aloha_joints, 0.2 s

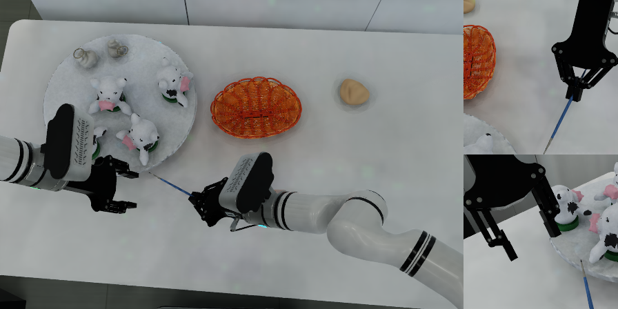R joints 30 104 -135 -86 -111 -33 160, 307 62 109, 21 74 -64, 87 -44 -22, 3. L joints -28 -78 106 83 88 80 -112, 311 173 166, 0 -53 -85, -100 0 0, 46. Camera 148 -3 925, 29 0 -96, 1 -100 0
[-0.484, -1.363, 1.853, 1.447, 1.528, 1.400, -1.949, 0.73, 0.515, 1.809, -2.348, -1.510, -1.934, -0.584, 2.788, 0.04]

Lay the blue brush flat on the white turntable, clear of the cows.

[-0.484, -1.363, 1.853, 1.447, 1.528, 1.400, -1.949, 0.51, 0.720, 1.780, -2.342, -1.373, -1.663, -0.675, 2.433, 0.00]
